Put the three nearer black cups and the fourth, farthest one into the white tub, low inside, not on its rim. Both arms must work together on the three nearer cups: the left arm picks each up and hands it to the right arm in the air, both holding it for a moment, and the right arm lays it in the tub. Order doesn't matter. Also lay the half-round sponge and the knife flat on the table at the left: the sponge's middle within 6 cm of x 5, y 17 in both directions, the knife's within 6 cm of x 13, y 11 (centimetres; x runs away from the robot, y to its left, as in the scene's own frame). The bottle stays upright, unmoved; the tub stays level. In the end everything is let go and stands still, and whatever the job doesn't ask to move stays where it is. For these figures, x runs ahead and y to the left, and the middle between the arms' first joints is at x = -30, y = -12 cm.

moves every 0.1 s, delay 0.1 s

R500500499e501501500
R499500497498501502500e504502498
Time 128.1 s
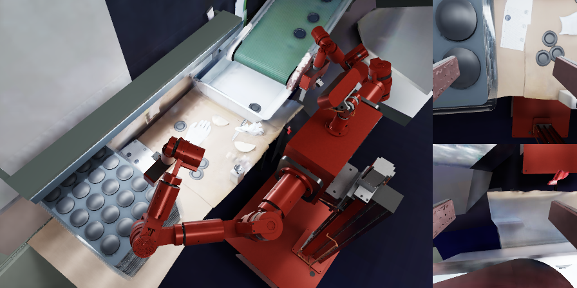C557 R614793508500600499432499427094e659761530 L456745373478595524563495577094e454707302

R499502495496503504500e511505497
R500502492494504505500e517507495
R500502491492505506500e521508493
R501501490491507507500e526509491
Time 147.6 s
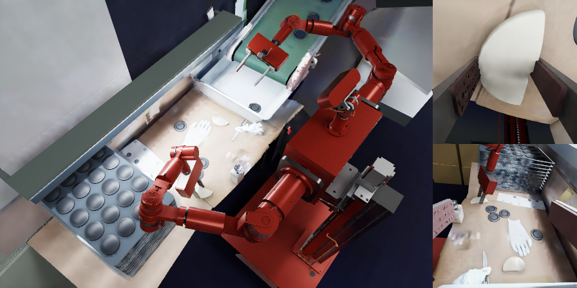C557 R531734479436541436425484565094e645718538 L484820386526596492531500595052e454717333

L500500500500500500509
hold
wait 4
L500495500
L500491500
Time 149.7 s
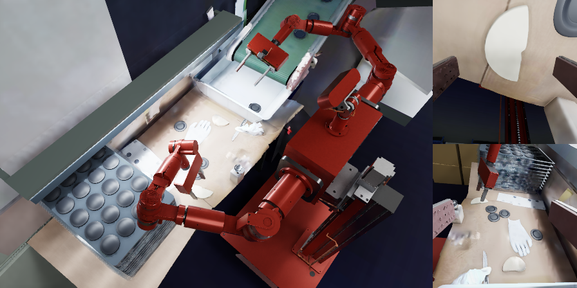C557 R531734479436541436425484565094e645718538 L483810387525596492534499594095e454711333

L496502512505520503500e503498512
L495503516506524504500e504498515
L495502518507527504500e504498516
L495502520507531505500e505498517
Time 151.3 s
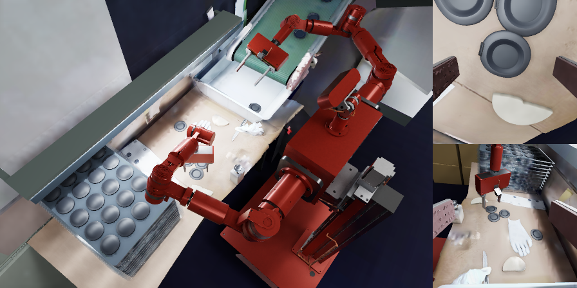C557 R531734479436541436425484565094e645718538 L479812410500600500600500500095e460710351

hold
L500506500e500504500
L499519500e500511502
L500522500e500513503
L501512499e500507501
L501503500
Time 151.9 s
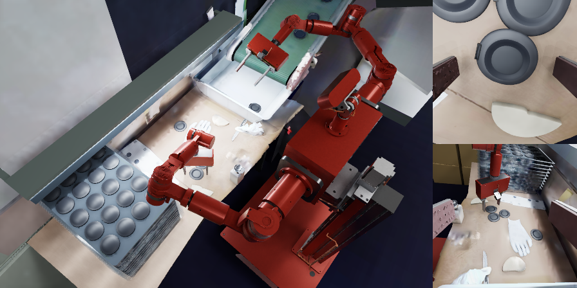C557 R531734479436541436425484565094e645718538 L479818409500600499600500500095e460713352

L500500500
hold
hold
L500501500500500500488
L500502500500500500488
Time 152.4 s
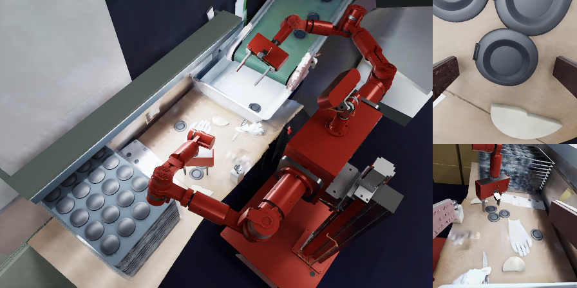C557 R531734479436541436425484565094e645718538 L479818409500600499600500500087e460713352

L500502500
L500502500
L500502500
L500503500
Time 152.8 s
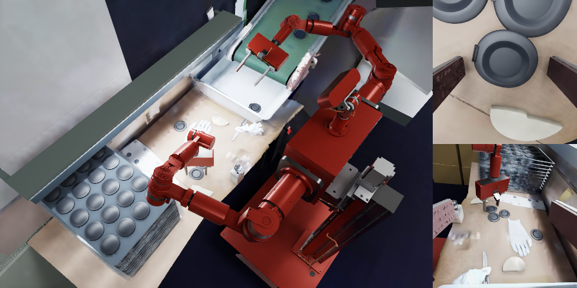C557 R531734479436541436425484565094e645718538 L479819409500600500600500500083e460714352

L500503500
hold
hold
hold
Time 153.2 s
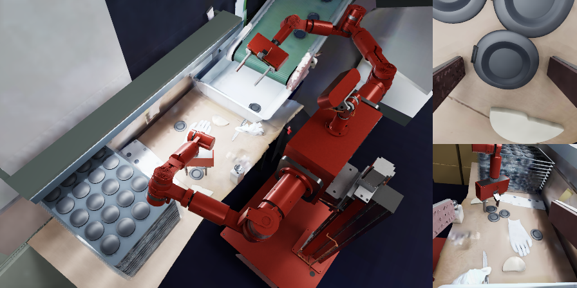C557 R531734479436541436425484565094e645718538 L479820409500600500600500500083e460714352

hold
L500501501
L500503501
L500505500
L500505500
L500505500
L500504500
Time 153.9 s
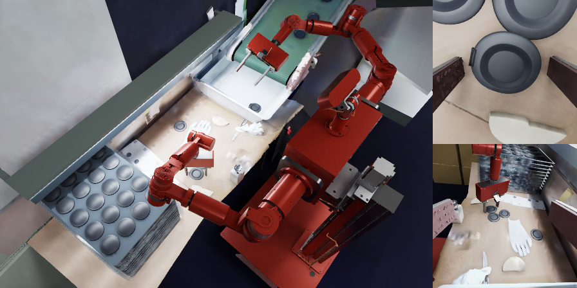C557 R531734479436541436425484565094e645718538 L479822410500600500600500500083e461715352

L501502500500500500475
L500501500500500500475
L501499500500500500489
L501498500500500500492
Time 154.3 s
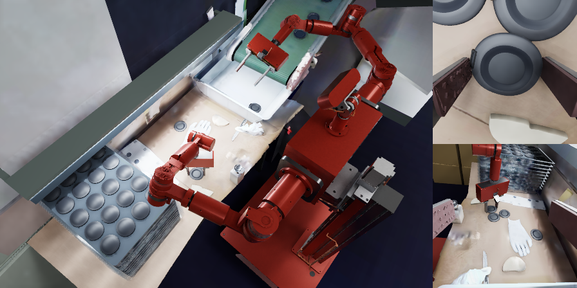C557 R531734479436541436425484565094e645718538 L479822410500600500600500500067e461716352

L500499500500500500492
L500500500500500500492
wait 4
L500496500
L500493500
L500491500
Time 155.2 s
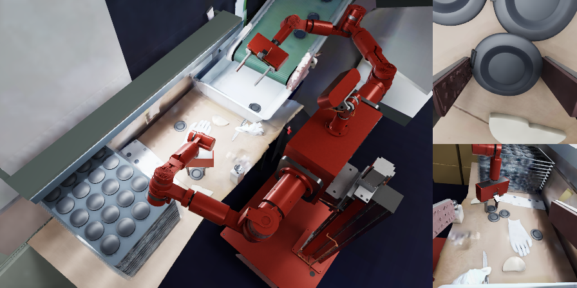C557 R531734479436541436425484565094e645718538 L479821410500600500600500500067e461715352

L500490500
L500489500
L500489500
L500489500
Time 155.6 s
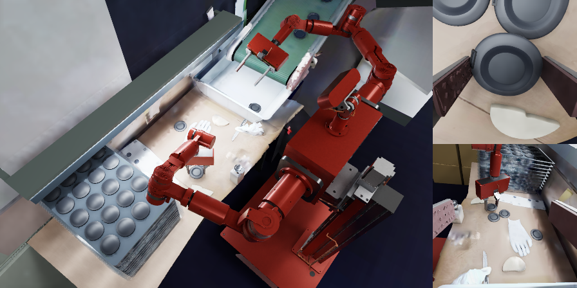C557 R531734479436541436425484565094e645718538 L479817410500600500600500500067e461712352

L500489500
L499490500
L499490500
L500494500
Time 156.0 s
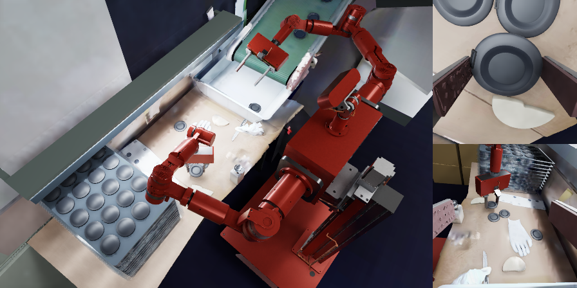C557 R531734479436541436425484565094e645718538 L479813410500600500600500500067e460710351

L500498501
hold
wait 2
R509476506501498506500e509497501
R534424519504493520500e530491503
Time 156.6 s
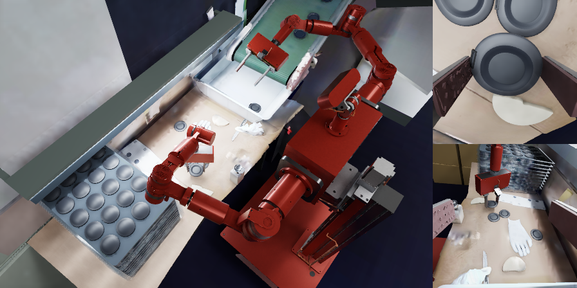C557 R531733479435541435425483564094e647717539 L479812410500600500600500500067e460709351

R558389525509490530500e545487503
R555411518509493525500e538489501
R527462507504497511500e518496500
R506494501
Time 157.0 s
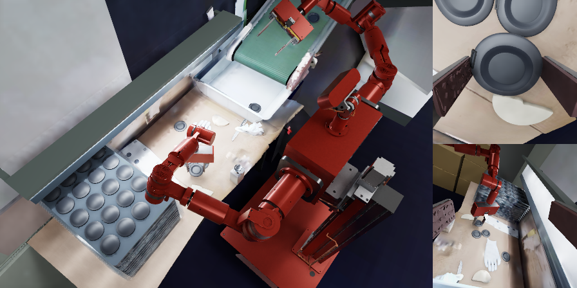C557 R551696487432524431430452553094e659713540 L479812410500600500600500500067e460709351

hold
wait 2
L507499505502501498490e500501500
L527495522506503492490e501504503
L554487543512506484490e504509509
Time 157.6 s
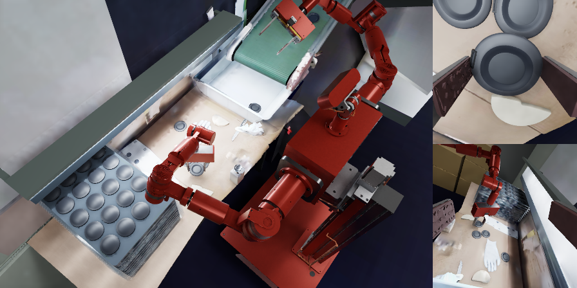C557 R551696486432524431430452553094e660713540 L483811413505600503600496498067e461711352

L579474560517509477490e506513513
L597456572522510472490e508517516
L607433578527510467490e509520518
L606409577531508464490e511523518
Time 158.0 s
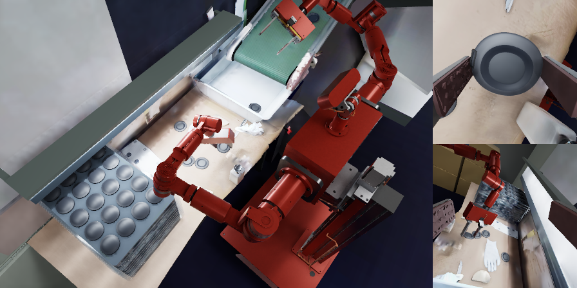C557 R551696486432524431430452553094e660713540 L522792444545584531589461476067e464717358

L594388571532504462490e512525518
L575372563531500461490e514526518
L549367553529496462490e515526517
L522373543525493464490e515524515
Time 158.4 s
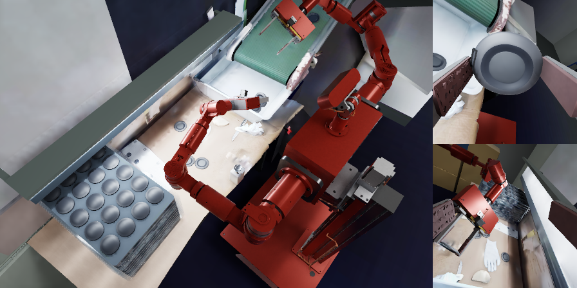C557 R551697486432524431430452553094e660713540 L554740471577526558559437449067e469727365

L499389533520491468490e514522513
L484412525515491473490e512519510
L481438517510493480490e510514507
L486466510504495488490e506508504
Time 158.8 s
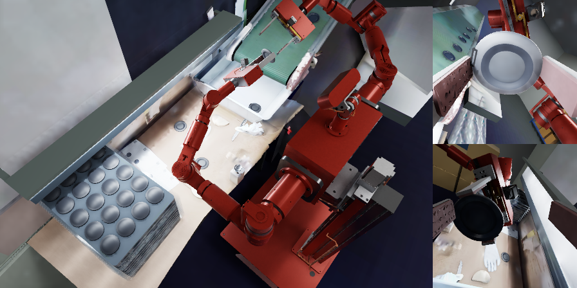C557 R551697486432524431430452553094e660713540 L551701483571480568540432439067e474734369

L495488503501498495490e502503501
hold
hold
hold
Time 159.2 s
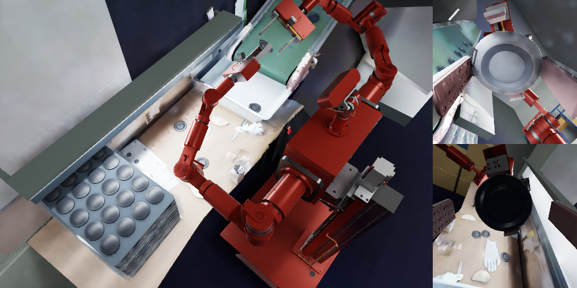C557 R551697486432524431430452553094e659713540 L549697484568476569538430439067e475736370

hold
R495502496e496501500
R486505488e488501500
R484506486e487501500
R492503492e493501500
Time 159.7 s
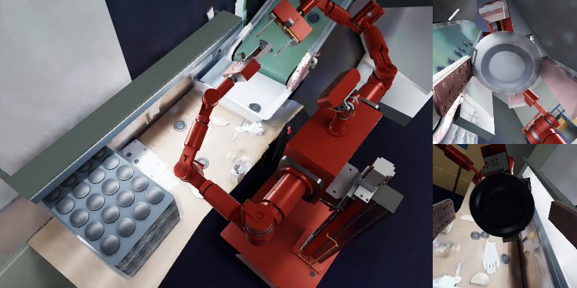C557 R546698483432524431430452553094e657714540 L549697484568476569538430439067e475736370

R498501498
hold
hold
hold
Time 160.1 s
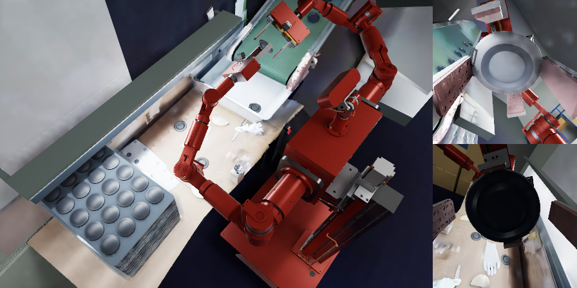C557 R546699482432524431430452552094e656714540 L549697484568476569538430439067e475736370

R500500500500500500463
R500500500500500500463
R500500500500500500478
R500500500500500500493
